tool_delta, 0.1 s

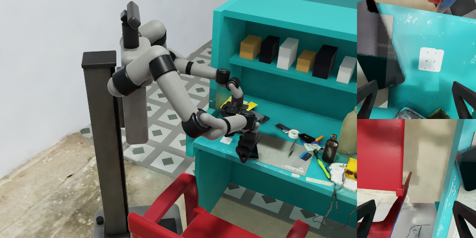R 297 1157 1418, -1 100 0, 47 0 88, 89. L 264 1141 1635, -7 98 -20, -93 1 37, 89. Base. Camera 1248, 0 56 83, 100 0 0

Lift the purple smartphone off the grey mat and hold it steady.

R500500500500500500499 L474466516503502482500 B500500500
